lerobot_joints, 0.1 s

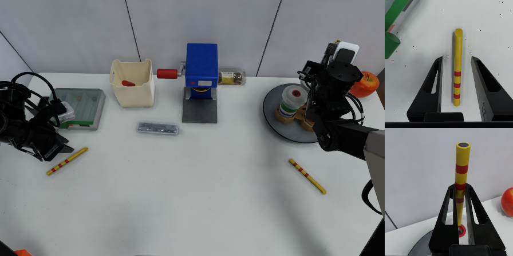R joints 9 115 -66 -44 -30 3, 534 -331 211, 93 -36 -7, -36 -93 -1, 10. L joints 11 107 -75 45 -18 56, 336 348 61, 24 -25 -94, -72 -69 0, 31. Camera 56 0 656, 50 2 -86, 3 -100 0
{"right_j1.pos": 8.7, "right_j2.pos": 115.4, "right_j3.pos": -66.0, "right_j4.pos": -44.3, "right_j5.pos": -29.8, "right_j6.pos": 2.8, "right_grip.pos": 11, "left_j1.pos": 10.8, "left_j2.pos": 107.4, "left_j3.pos": -75.2, "left_j4.pos": 45.0, "left_j5.pos": -17.5, "left_j6.pos": 56.4, "left_grip.pos": 33}

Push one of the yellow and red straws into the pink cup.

{"right_j1.pos": 8.3, "right_j2.pos": 115.4, "right_j3.pos": -64.2, "right_j4.pos": -46.1, "right_j5.pos": -29.2, "right_j6.pos": 2.7, "right_grip.pos": 0, "left_j1.pos": 10.8, "left_j2.pos": 107.4, "left_j3.pos": -75.2, "left_j4.pos": 45.0, "left_j5.pos": -17.5, "left_j6.pos": 56.4, "left_grip.pos": 34}
